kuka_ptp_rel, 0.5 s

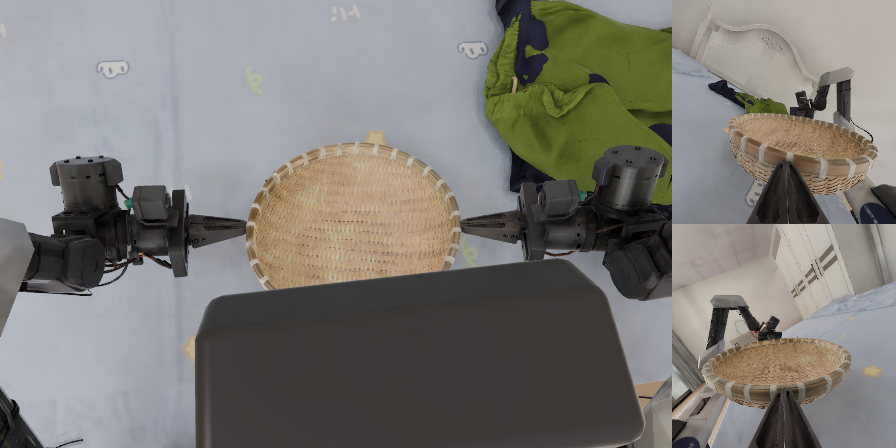R joints 1 105 -19 -61 73 -16, 281 -161 142, 17 97 -18, 85 -24 -47, 0. L joints -6 112 -44 -27 -77 28, 316 133 138, 0 -99 -16, -85 -9 52, 0. Camera 175 23 749, 21 -2 -98, -12 -99 0

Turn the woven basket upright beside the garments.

R: PTP_REL {A1 -3.19, A2 8.92, A3 4.96, A4 -14.83, A5 -3.32, A6 -11.90}
L: PTP_REL {A1 -2.05, A2 15.15, A3 -31.42, A4 39.67, A5 -0.69, A6 37.01}
